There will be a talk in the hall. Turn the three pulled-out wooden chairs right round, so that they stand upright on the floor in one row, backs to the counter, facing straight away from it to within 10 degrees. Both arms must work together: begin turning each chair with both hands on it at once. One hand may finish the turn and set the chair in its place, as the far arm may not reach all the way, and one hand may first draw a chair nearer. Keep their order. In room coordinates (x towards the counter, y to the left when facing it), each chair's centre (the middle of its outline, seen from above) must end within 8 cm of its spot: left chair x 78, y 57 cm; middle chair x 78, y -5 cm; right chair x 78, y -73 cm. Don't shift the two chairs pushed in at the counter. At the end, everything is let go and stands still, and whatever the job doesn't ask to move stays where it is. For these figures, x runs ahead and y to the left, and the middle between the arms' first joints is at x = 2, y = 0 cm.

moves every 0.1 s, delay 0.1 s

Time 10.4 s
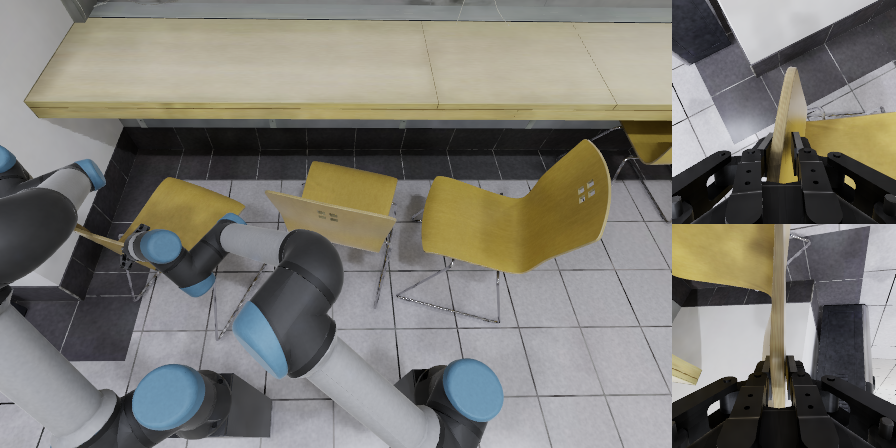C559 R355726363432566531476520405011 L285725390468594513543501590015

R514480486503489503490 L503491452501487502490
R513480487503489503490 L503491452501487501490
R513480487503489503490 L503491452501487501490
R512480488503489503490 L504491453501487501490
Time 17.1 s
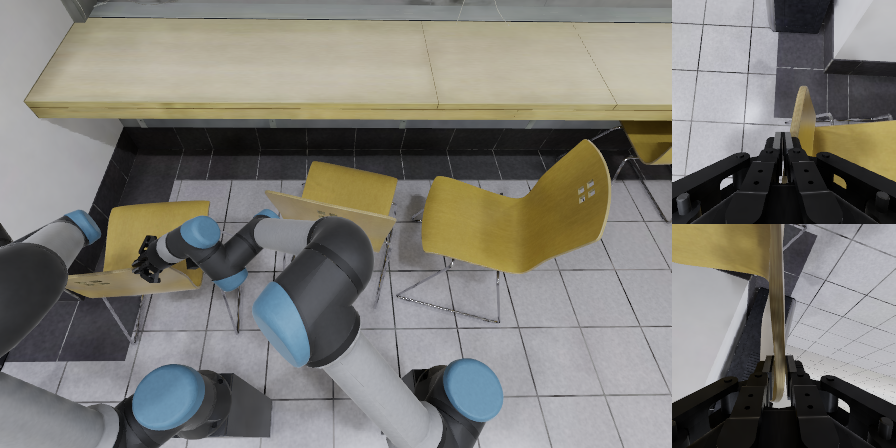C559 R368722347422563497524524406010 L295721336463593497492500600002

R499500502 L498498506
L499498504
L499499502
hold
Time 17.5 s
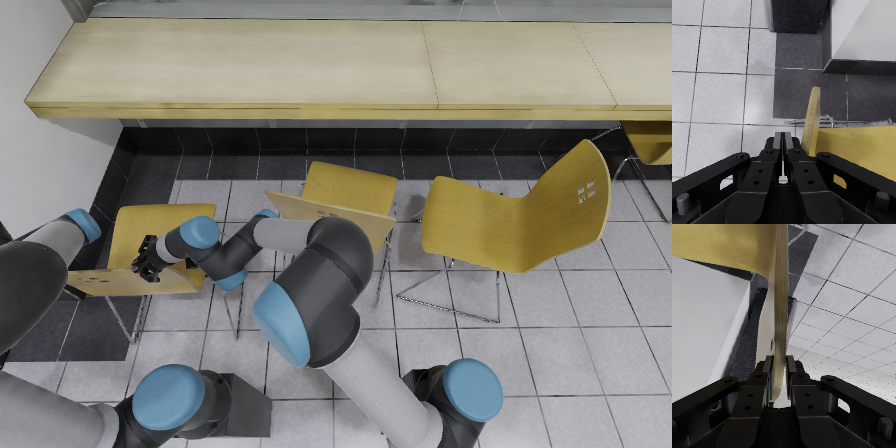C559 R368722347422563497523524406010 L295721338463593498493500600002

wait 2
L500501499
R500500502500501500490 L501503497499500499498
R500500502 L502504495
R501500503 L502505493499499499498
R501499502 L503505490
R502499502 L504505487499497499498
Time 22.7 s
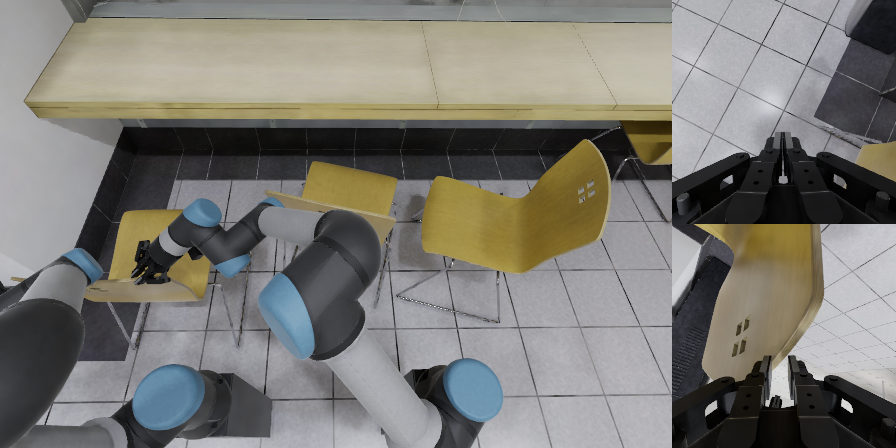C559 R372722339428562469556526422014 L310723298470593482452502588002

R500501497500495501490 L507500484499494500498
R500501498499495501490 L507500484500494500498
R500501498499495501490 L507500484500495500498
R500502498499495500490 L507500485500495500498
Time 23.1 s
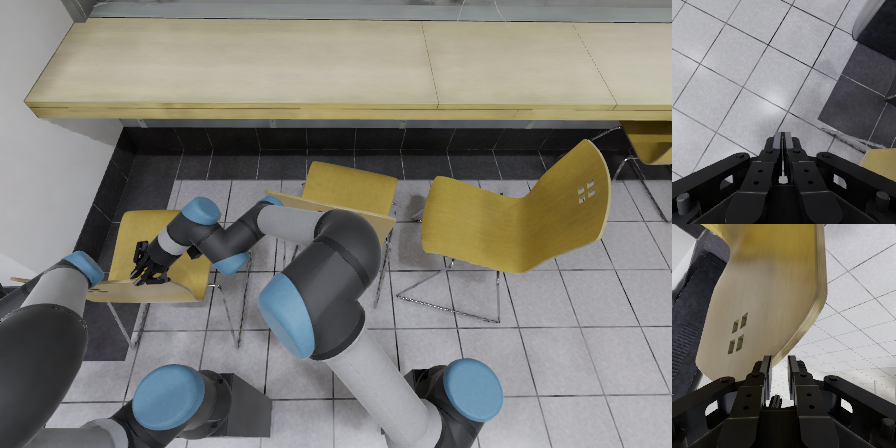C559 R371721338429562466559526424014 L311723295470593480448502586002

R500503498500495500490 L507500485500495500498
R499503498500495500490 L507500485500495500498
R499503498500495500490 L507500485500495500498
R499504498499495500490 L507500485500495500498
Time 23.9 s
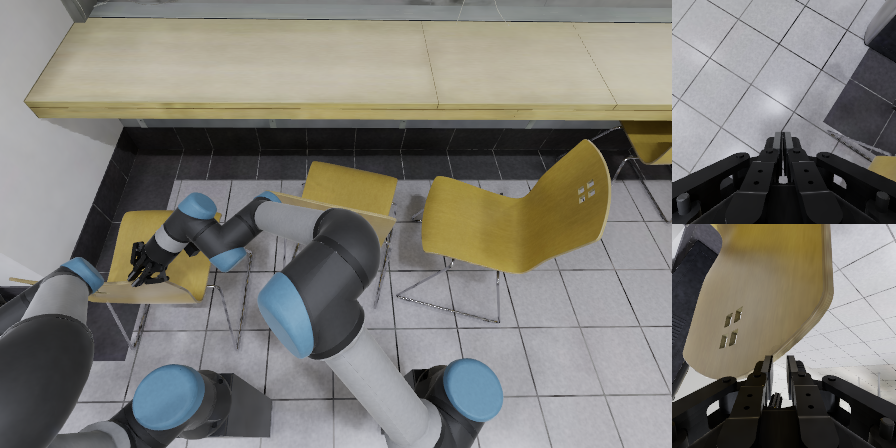C559 R371721336432562460565526429012 L314723289472593478442502582002

R499505498500495500490 L507500486500494500498
R500506498500495499500 L507500486500494500498
R500507498499496499500 L507500486500494501498
R500507498499496499500 L507500486500495501498
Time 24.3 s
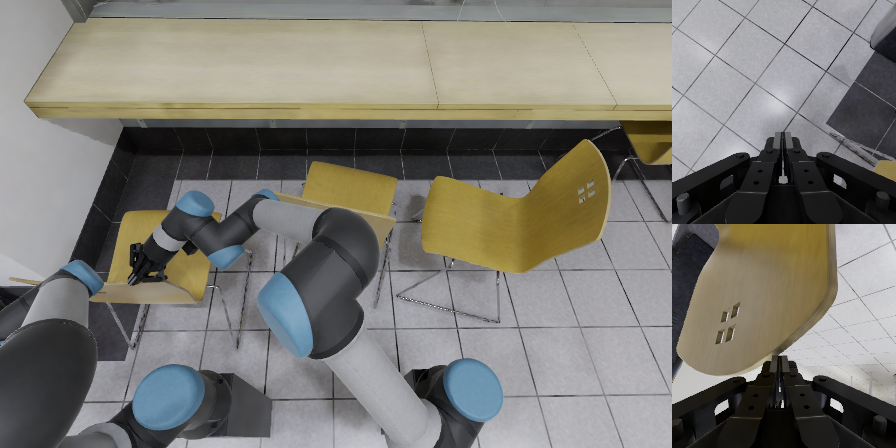C559 R370720336433562458568527432001 L316723286473593477439502579002

R500500500500500500500 L500500500500500500498
R500500500500500500514 L500500500500500500498
L499500502
hold
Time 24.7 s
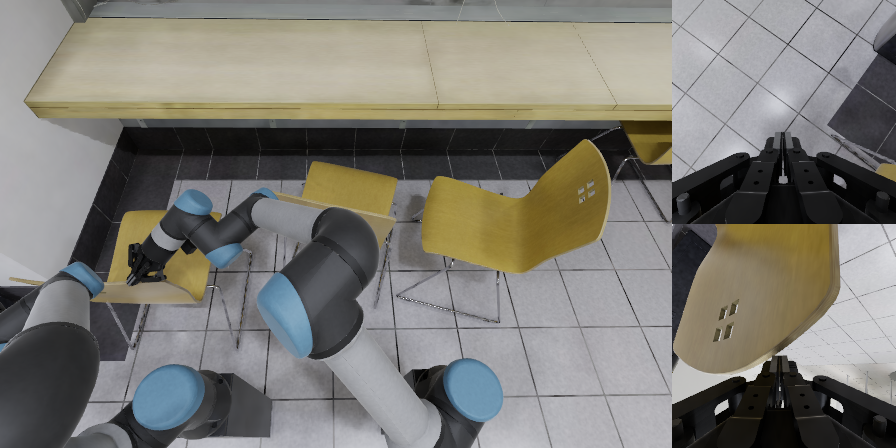C559 R370720335434561457569527433001 L316723285473593476438502578002

R501503501
R502503501500500499496
R502503501500500499489
R502503501500500500489
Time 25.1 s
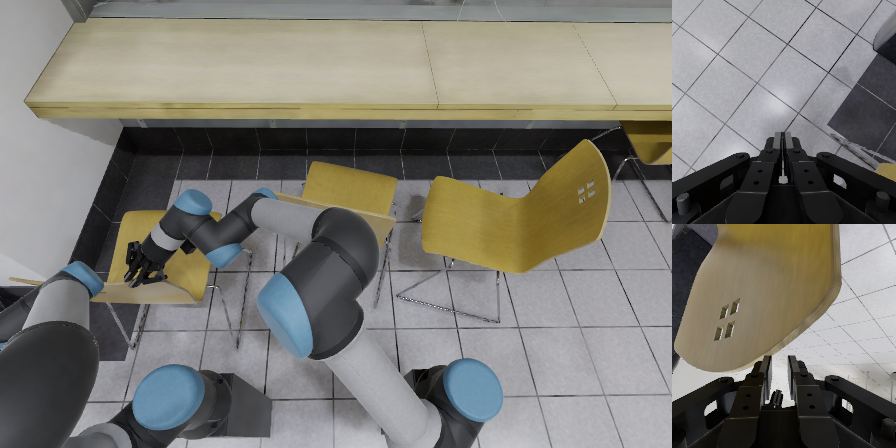C559 R370719335434562457569527433015 L316723285473593476438502578002

R501503501500500500489
R501502500500500500495
hold
hold
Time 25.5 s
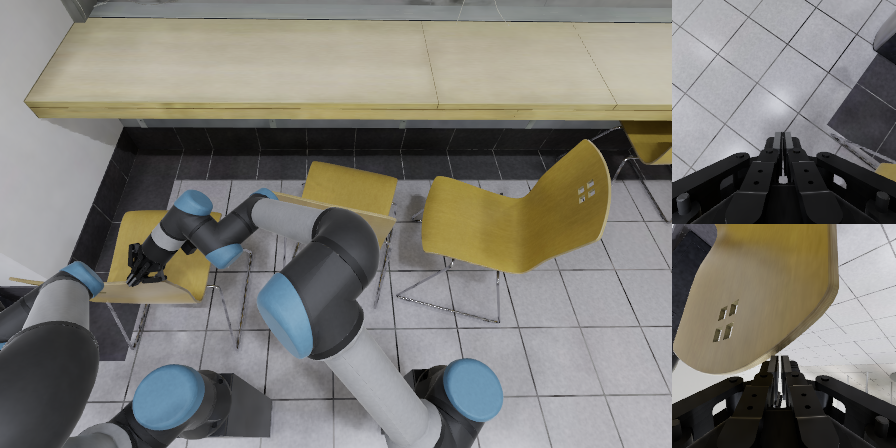C559 R370720335434562457569527433004 L316723285473593476438502578002

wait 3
R500493501 L500492500
R500485501 L500485500
R500482500501503499540 L499472504500503500540
R500480500502505497540 L498461508500507499540
R505481499504512493540 L493455528501516498540
R509484497506518489540 L489453546501523497540
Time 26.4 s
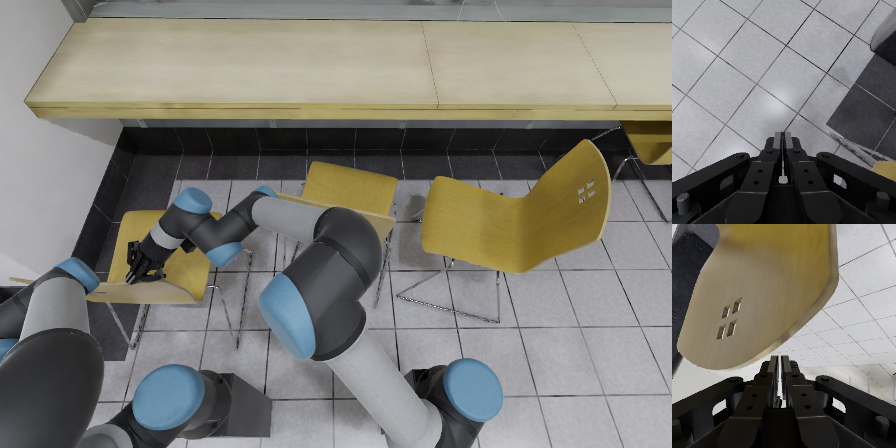C559 R370717336434563459568526431009 L316717286473593477439502580006

R516488493509526484540 L484461570501532496540
R523491491512533480529 L480469588501538496531
R527497493516542476515 L476483600502541495517
R531502496520548473512 L474495607502543495514
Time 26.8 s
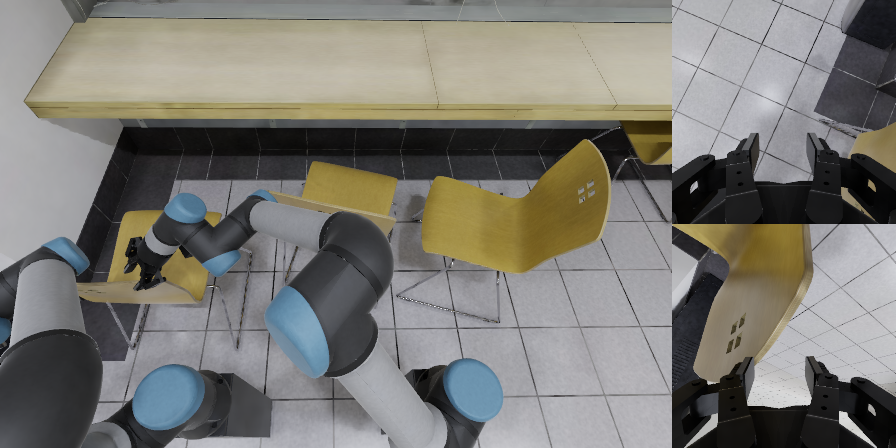C559 R374715335436573476557523421047 L312707301471594485460503592044

R526511505522549474507 L474511599502540495510
R521517513523548475500 L474523589501536496500
R513517514519539481500 L478529566501528497500
R507515513515529486500 L482532546501520498500
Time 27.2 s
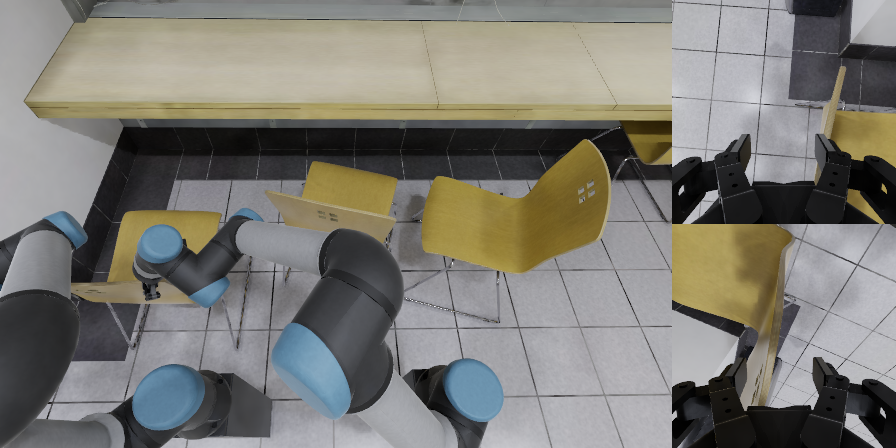C559 R380718336453587512529528408056 L306708324472596496492502600056

R502511508510519491500 L488525528500513499500
R500507504506511495500 L493517515500507499500
R499504501503506497500 L496510508500504500500
R499502499501502499500 L498505504
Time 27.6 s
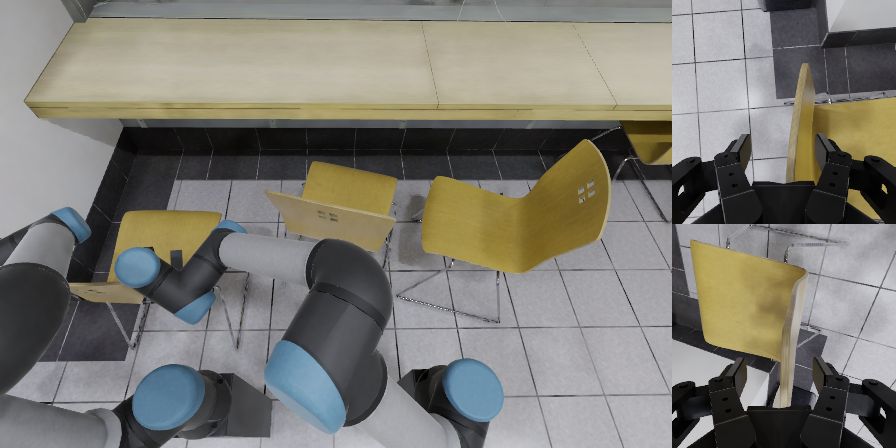C559 R382721339465589529514535407056 L303714333472596500505502600056

R499501499 L499503502
R499501498
R499501498
R499500498
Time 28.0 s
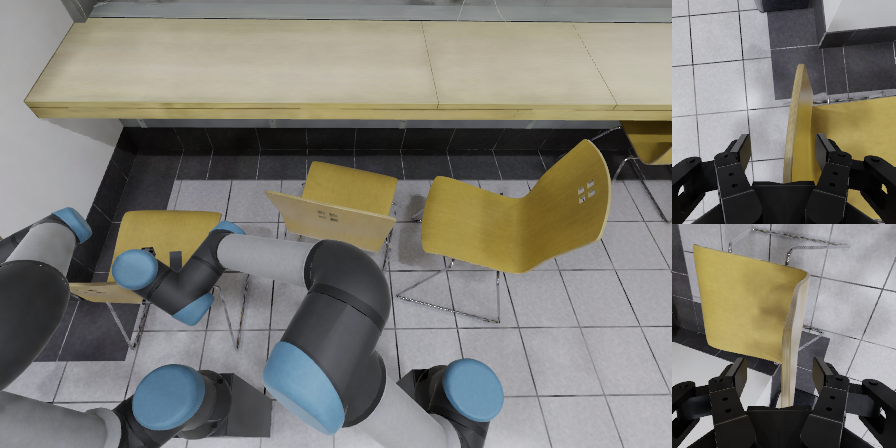C559 R382721339466589530512536408056 L302715334472596500506501600056

hold
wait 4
R499504501 L500504500
R498508502 L499508500
R497516502 L499516501
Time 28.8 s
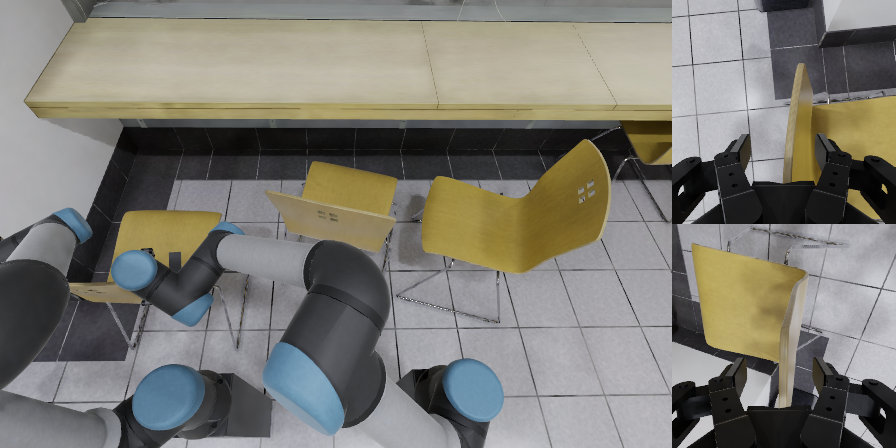C559 R381722338466589530513536407056 L302716334472596500507502600056

R496523503501500499500 L498523502
R494528504 L496528503
R492532505 L494532505
R491533505 L492533506
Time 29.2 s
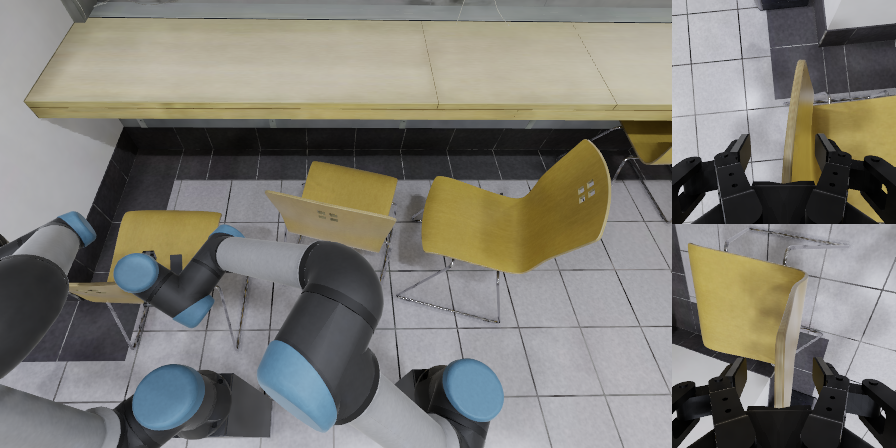C559 R380726339466589530513536408056 L302721334472596500507502600056

R490533505 L491534507
R491529505 L492529505
R492524504 L493524504
R495517503 L495517502
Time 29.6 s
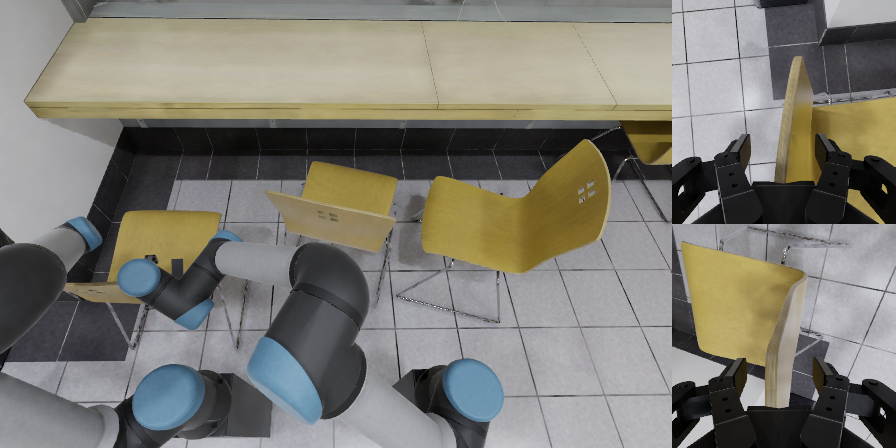C559 R378734340467589530513536408056 L300728336472596500507502600056

R497511502 L496511501
R498506502500500500460 L498506500500499500460
R499503502500500500460 L498504500500499500460
R499502501500500500460 L499502500500499500460
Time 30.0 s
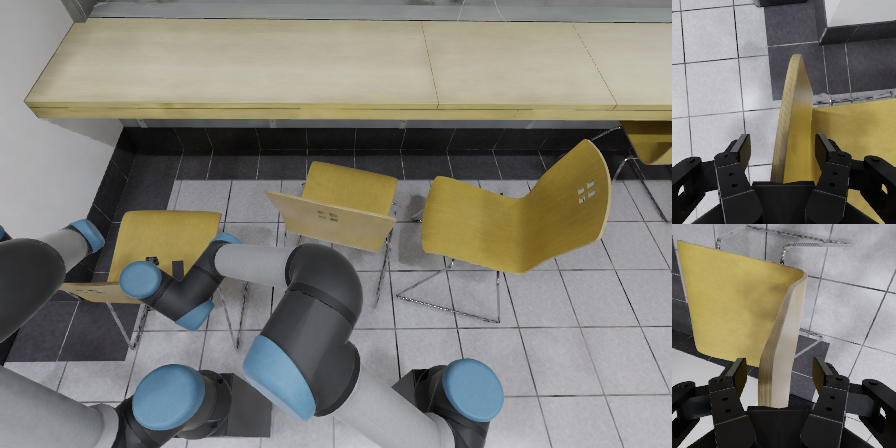C559 R377737340467589530513536408056 L300731336472596500507502600056

hold
R500500501500500500460 L499500500500500500460
R500500501500500500471 L499499500500500500471
R500500501500500500485 L499499499500500500484
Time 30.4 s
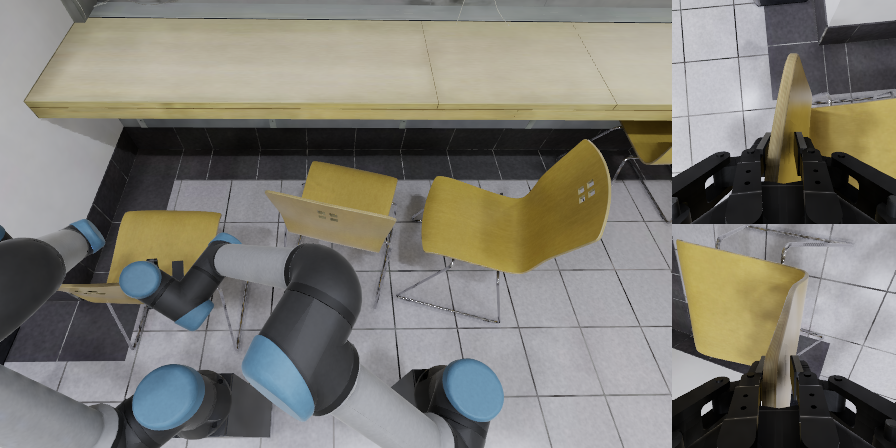C559 R377738341467589530513536408018 L300732337473596500506501600018

R500500500500500500488 L499499499500500500488
R500499500500500500491 L499500499500500500488
R500499500500500500491 L499500499500500500488
R500499500500500500491
R499496502 L498497500
R499493504 L497494502499500500490
R496489508499500499490 L494491507498500499490
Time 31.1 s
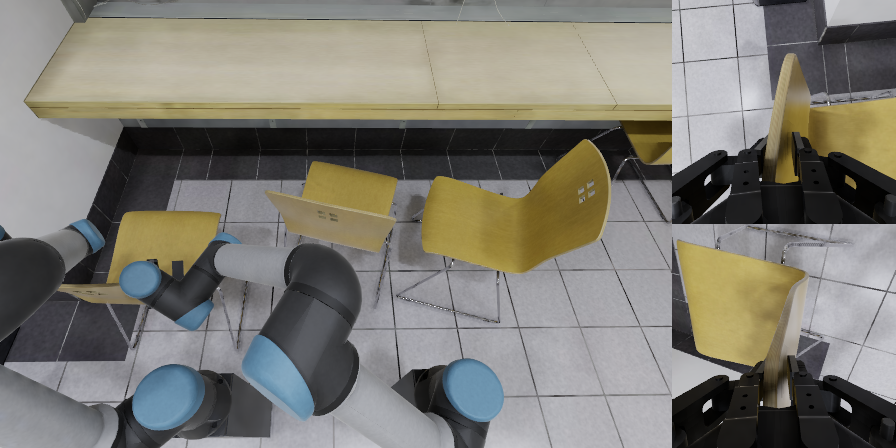C559 R377738341467589530513536408013 L300732337473596501506501600016

R493485513 L491488512
R490481517498500499490 L488486516497500499490
R488479519 L486484518
R486478520498500499490 L484484519498500499490
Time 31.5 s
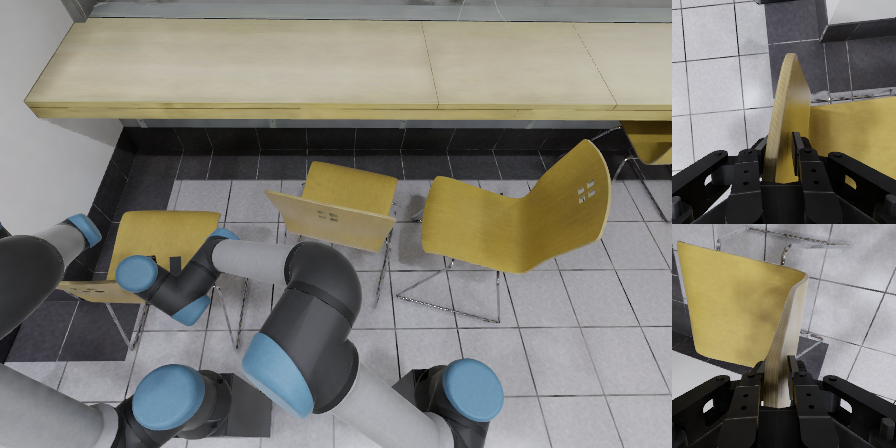C559 R375736343468590528514534407013 L298730339474597498507503600016

R485477520498500499490 L483484519498500499490
R485478520498500499490 L483485518498499499490
R485478519498500499490 L484485516
R491480518499496499490 L490487505499495499490
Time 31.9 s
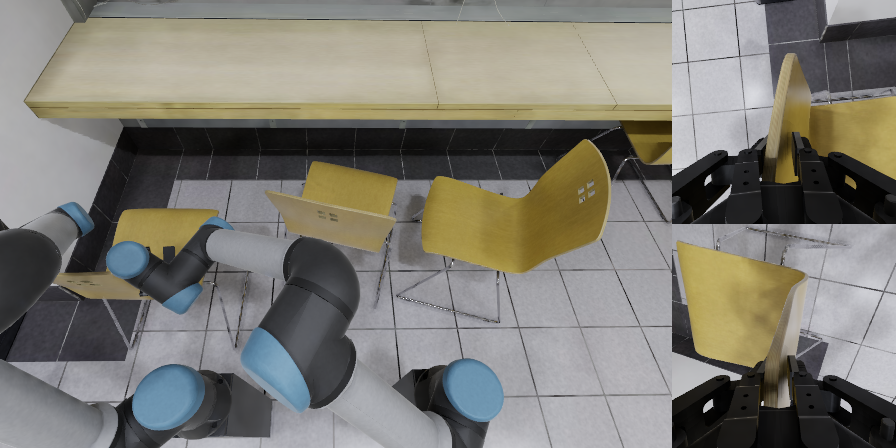C559 R373732347469591527515532406013 L295728343476597497506505600016

R496482517499493499490 L497489494500492499490
R502484516500489499490 L504491483500488499490
R507485515500486499490 L511492475501485499490
R511486515501484500490 L517492471501484499490
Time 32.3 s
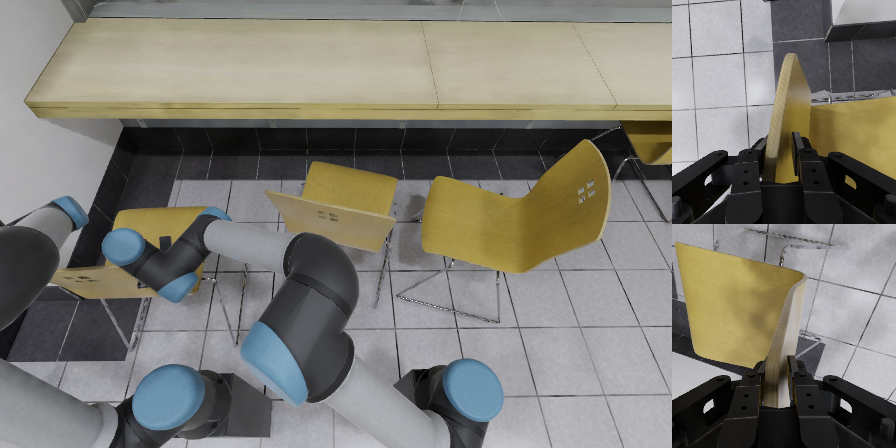C559 R372730350470593523522530407013 L295727342478597494500506600016

R514486514501484500490 L521493468501484500490
R515487513501484501490 L524493468501484500490
R516487512501485501490 L525494469501484501490
R515488512501485502490 L525494469501485501490
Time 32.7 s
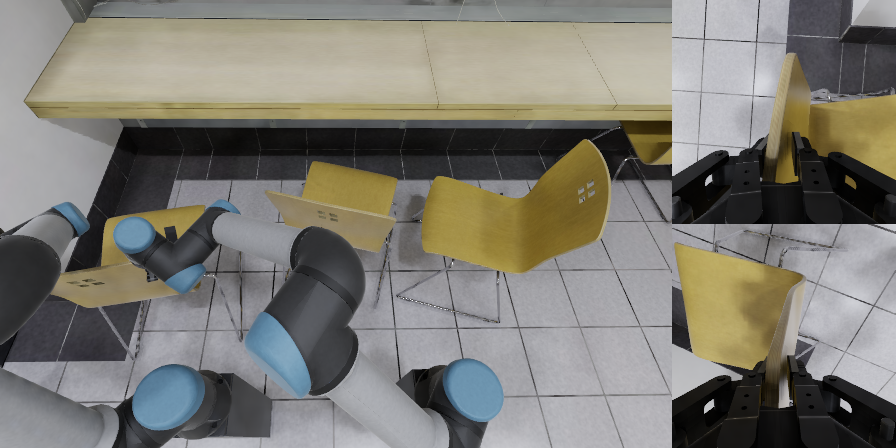C559 R375730353468593518534529411013 L300726334480598492486506599016

R514488511501486502490 L525494470501485501490
R512488511502486502490 L525494471501486501490
R511488511502486502490 L524494472501486501490
R509487511502487502490 L523494473501486501490
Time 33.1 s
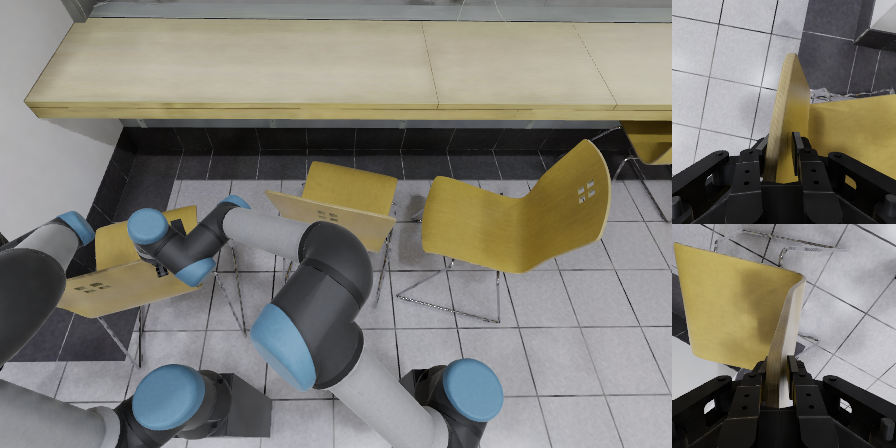C559 R379730355466593514545529416013 L307726327481598490474505597016

R508488510501487502490 L523495474501487502490
R507488510501487502490 L522495475501487502490
R506488509501487502490 L522495476501487502490
R505488508501488502490 L521495476501487501490
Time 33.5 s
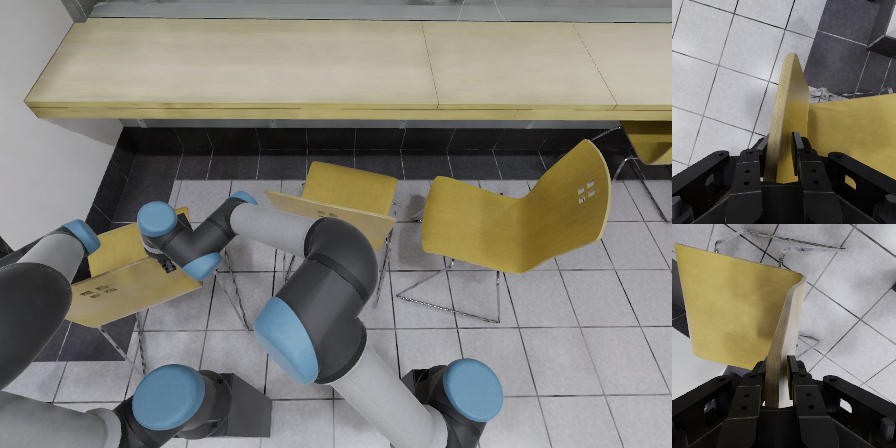C559 R381730357465593511553529420013 L312726322482598488465505594016

R504487508501488502490 L521495477501488501490
R503487507501488502490 L520495477500488501490
R502487507501488502490 L520496478500488501490
R502488507501488502490 L520496478500488501490
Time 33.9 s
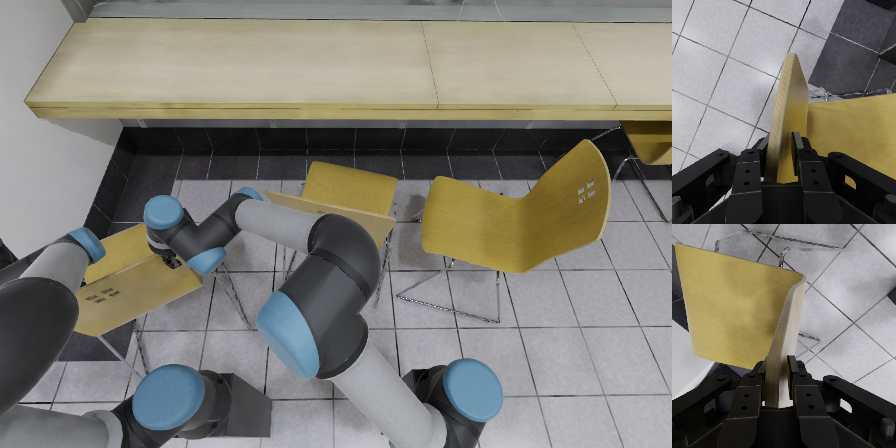C559 R382730358463593507561529426013 L317726316483598487456505590016

R501488507502489502490 L519496479500488501490
R499487507502489502490 L519496479501489501490
R498487507502489502490 L518496479501489501490
R497488506501489502490 L518496480501489502490
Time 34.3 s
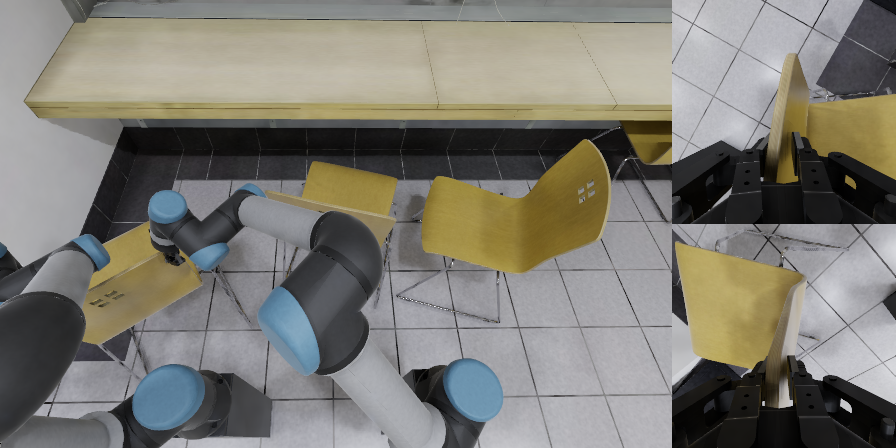C559 R383729359463593503567529432013 L322726311485598485447505585016

R497488506501489502490 L518496480501489501490
R496489506501489502490 L517497481500489501490
R496490506501489502490 L517497481500489501490
R495490505501490501490 L517497482500489501490
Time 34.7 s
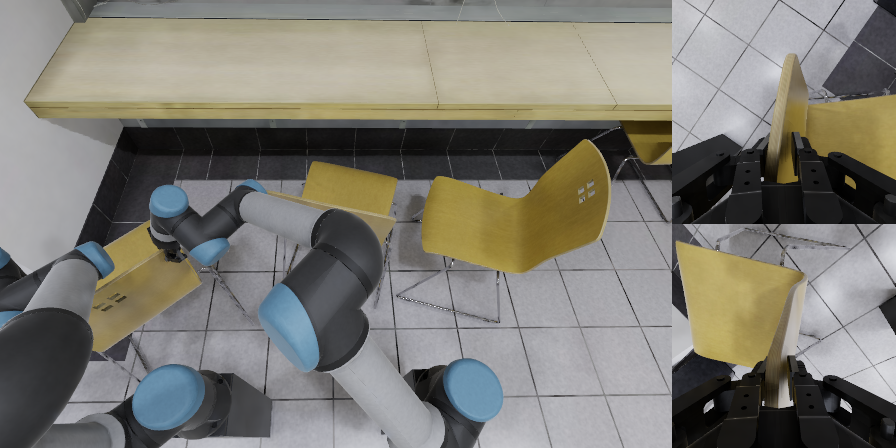C559 R383729359462593500573530439013 L326726306486598484440504580016

R495491505501490501490 L517497482500489501490
R494491505501490501490 L517497483500490501490
R494492505501490502490 L516497483500490501490
R493492504501490502490 L516497484501490501490
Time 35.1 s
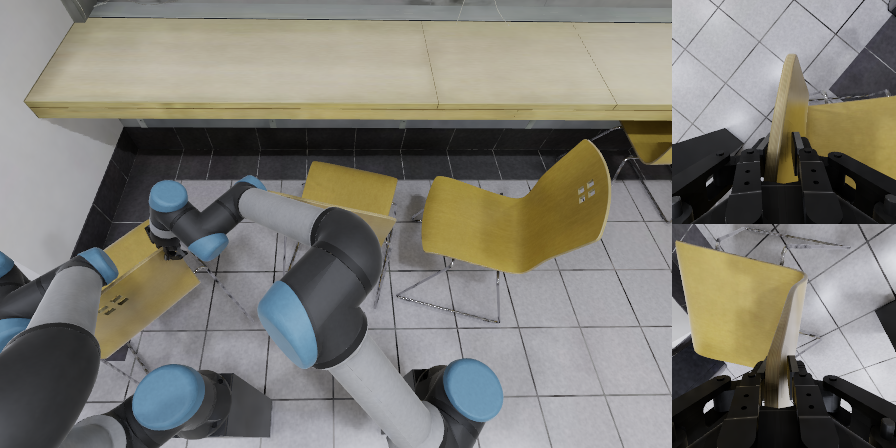C559 R382728360463593497578530446013 L331725302487598483433504574016

R493492504501490502490 L516497484501490501490
R492492504501490501490 L516497484501490501490
R492492503500490501490 L516497485500490501490
R492492503500490501490 L515498485500490501490
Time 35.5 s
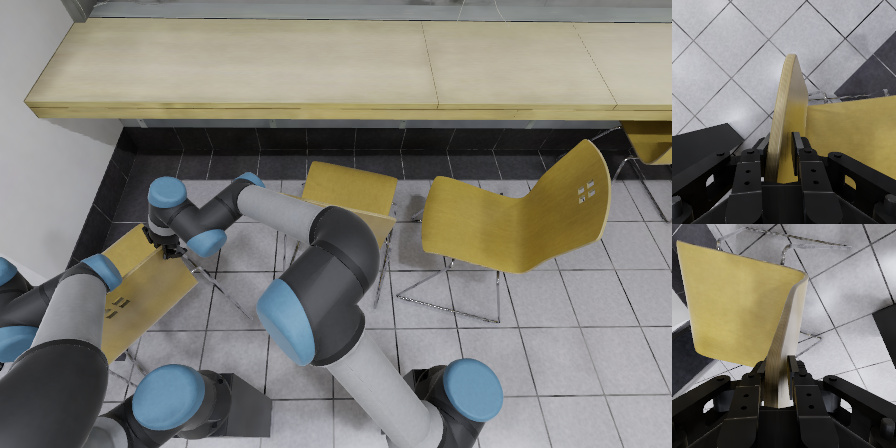C559 R381728360463593494583530452013 L335725298488598482427504568016

R491493503500490501490 L515498485500490501490
R491493502501490502490 L515498486500490501490
R491493502501490502490 L515498486500490501490
R490493502501490502490 L515498487500490500490
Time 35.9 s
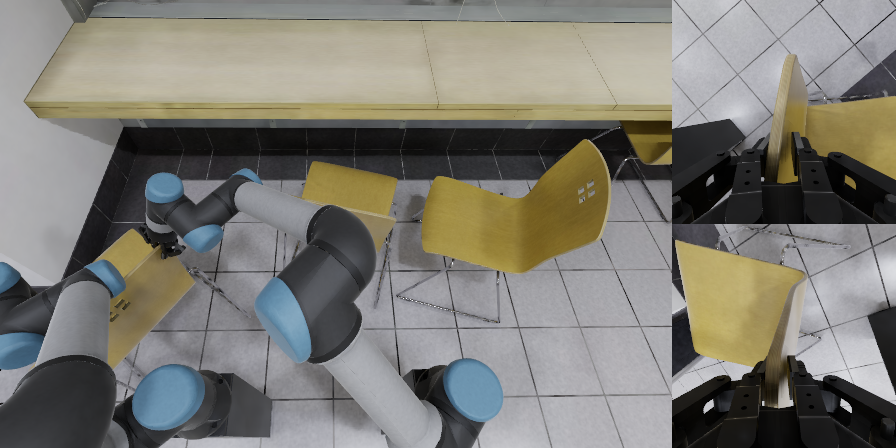C559 R379728360464593490586530459013 L338725294489598481421503562016

R490493502501491502490 L515498487500490500490
R490492502500491501490 L514498487501491500490
R489492501500491501490 L514498487501491500490
R489493501500491501490 L514498488500491501490
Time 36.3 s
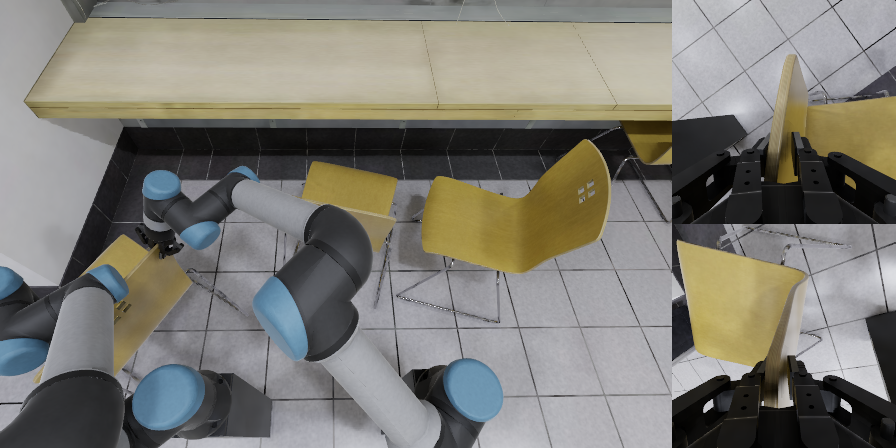C559 R377728360464592487589530466013 L342725291491598480417503555016

R489493500501490501490 L514498488500491501490
R488493500501490501490 L514498488500490501490
R488493499501490501490 L514498488500490500490
R488493499501491502490 L513498488500490500490
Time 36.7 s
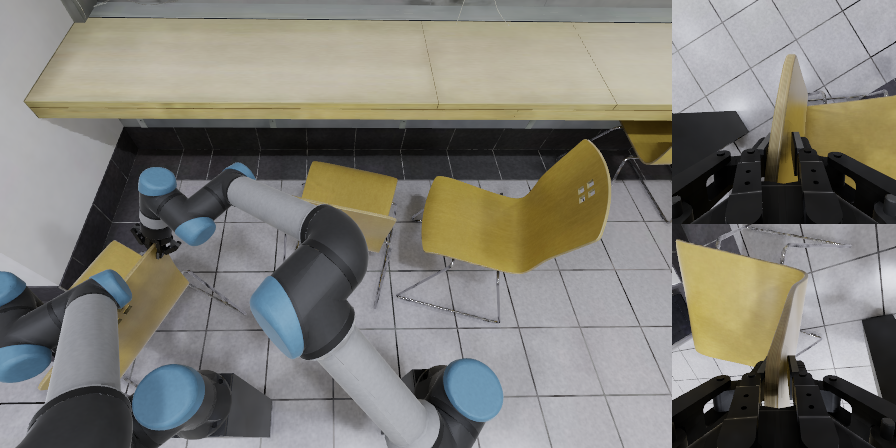C559 R375728360465592484592530473013 L345725288492598479413503549015

R487493499501491502490 L513498488500491500490
R487493498500490502490 L513498488500490500490
R486493498500490501490 L514499488500490501490
R485493497500489501490 L515499488500490501490
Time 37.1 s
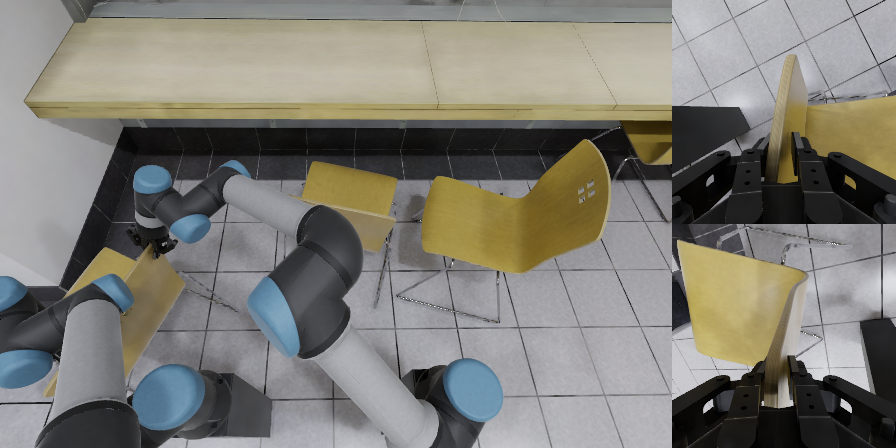C559 R373728359466592482593530481013 L348725286494598479409503541016

R485493497501489501490 L515499488500489501490
R484493497501489501490 L516499488500489500490
R483493497501488501490 L516499488500488500490
R482494498500488502490 L517499490500488500490
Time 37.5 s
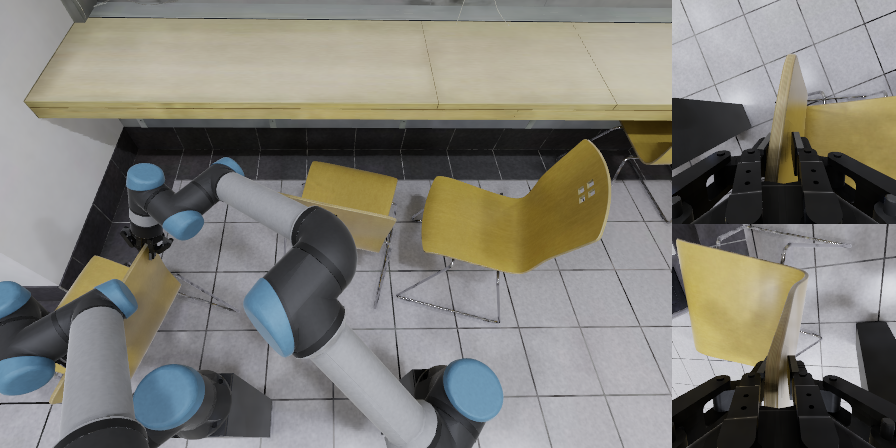C559 R369728359468592479595530489013 L352725283495598478406503533016

R481495498500487502490 L518499492499487500490
R480496500499487502490 L518499495499487500490
R480497502499487502490 L518499497499487500490
R484499507499490501490 L514500503498490501490
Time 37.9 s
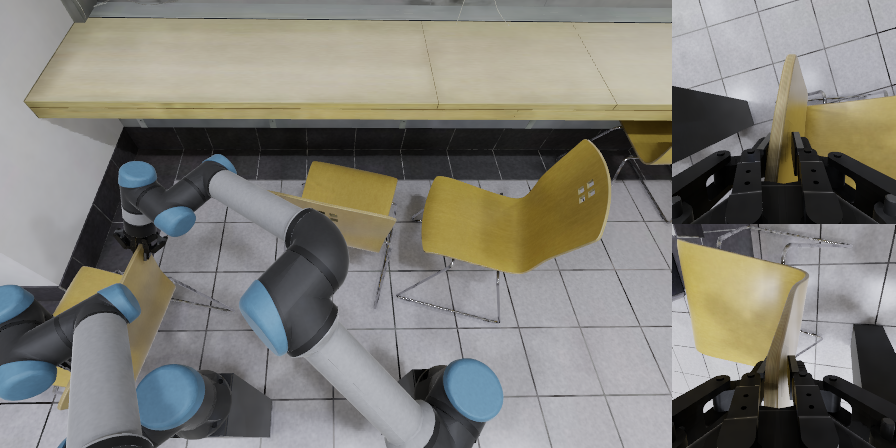C559 R365729358471592474595530500013 L356725281498597478402503522016

R489501511499493501490 L510501508498493501490
R493502514498496501490 L507502513498496501490
R497503517498498502490 L504502516498498501490
R499504519498499502490 L503502518497499500490
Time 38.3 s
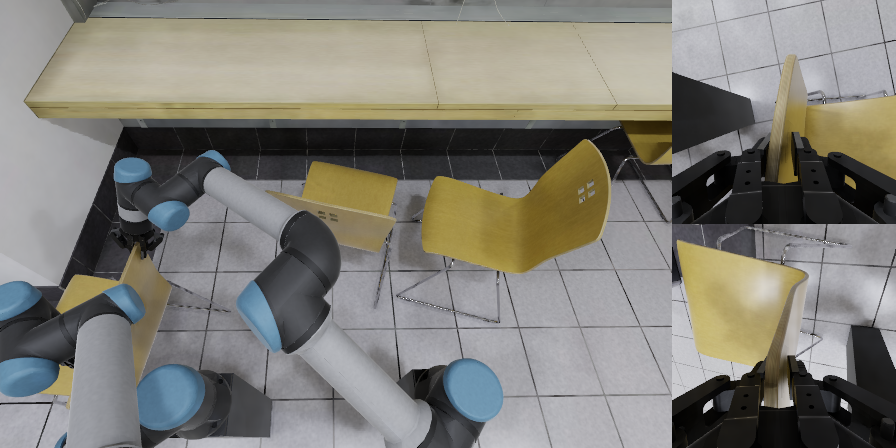C559 R363730360472592472595530505013 L359725283499597476401503516015

R499505520 L502502519
R500504519498500501490 L502502518
R500503517 L501502516498500500490
R500501514498500501540 L501501513
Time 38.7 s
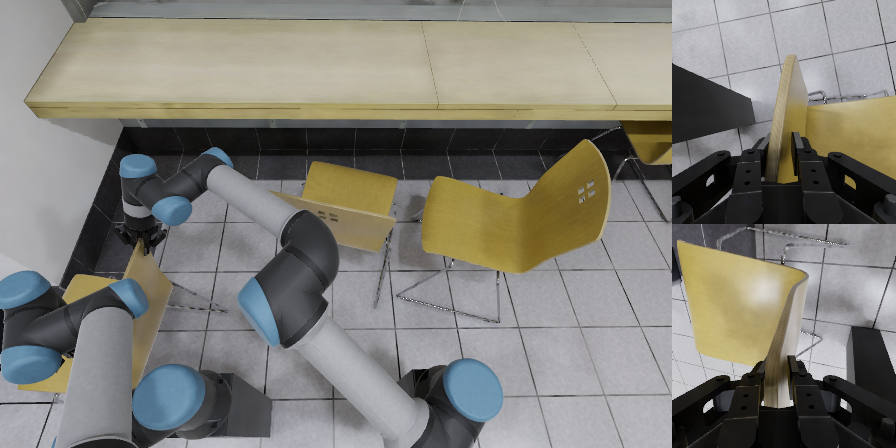C559 R363732364472591470595531505013 L359726287499597474401503516015

R500500510499500501540 L500500509
R500499508499500501540 L500499507
R500498506500500501540 L499498505
R500498504500500501538 L499498504
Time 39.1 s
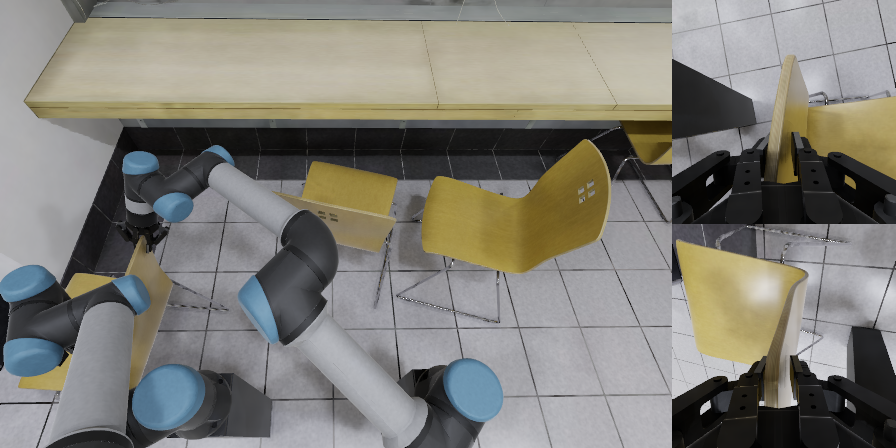C559 R363733366471591469595532505026 L360727289500596473401504516015

R501499503500500500523 L499498503
R501499502500500500509 L498498503
L498498503
L498497503
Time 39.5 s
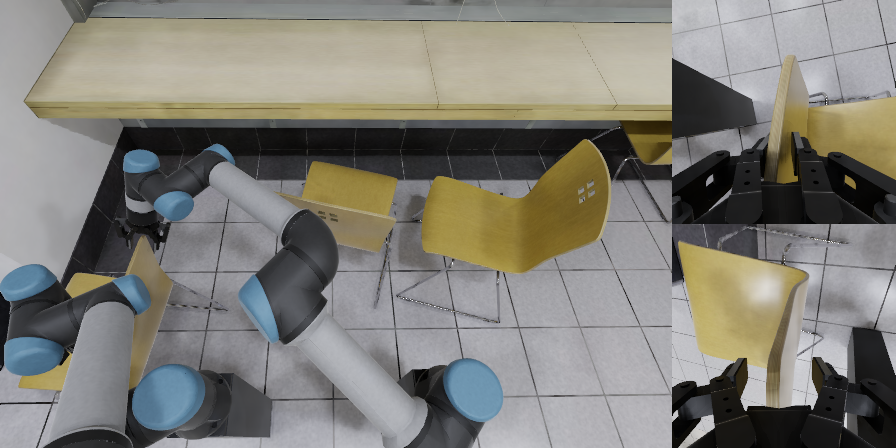C559 R363732367471590469595532505056 L360727289500596472401504515015

L498497503
L498497503
L499497503
R501493502 L499497503
R503485504 L499497502
R508467510 L499497504
R512451516 L500497505
